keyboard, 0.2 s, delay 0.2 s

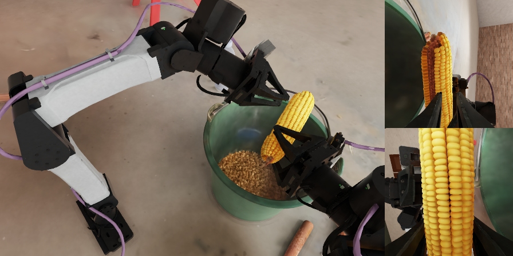R 159 374 266, -51 4 86, 0 100 -5, 46. L 169 337 339, 88 38 -27, 32 -91 -25, 17. Camera 725, 0 79 62, 100 -1 0

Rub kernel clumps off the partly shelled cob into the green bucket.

R> d1 x46 L> f1 w1 x1
